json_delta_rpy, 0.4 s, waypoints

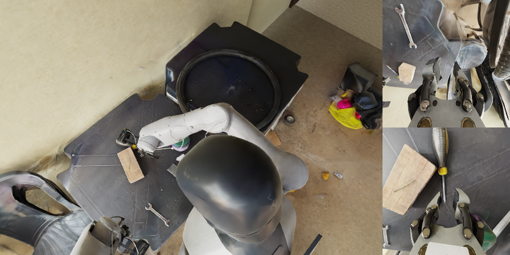R 562 -10 63, 40 8 -91, 40 -91 9, 28. L 264 309 154, -1 0 -100, -26 97 0, 27. Camera 59 127 1198, 32 -31 -90, -69 -72 0

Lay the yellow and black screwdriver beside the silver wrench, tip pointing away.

{"right": {"position": {"x": 5.5, "y": 8.6, "z": -8.0}, "rotation": {"roll": -0.2, "pitch": -0.2, "yaw": 0.1}, "grip": 0.22}, "left": {"position": {"x": -0.2, "y": 8.5, "z": 4.0}, "rotation": {"roll": 0.0, "pitch": -0.2, "yaw": 0.1}, "grip": 0.23}}
